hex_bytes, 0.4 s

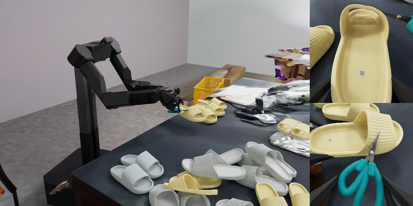R 131 657 1682, 56 76 34, 50 2 -87, 72. L 170 709 1807, 55 56 -62, -75 0 -66, 77. Camera 795, 0 34 94, 100 0 0

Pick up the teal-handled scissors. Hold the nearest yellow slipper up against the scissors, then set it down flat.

44388B46666194F98F7F6868C3AA2C61F90A9227F1
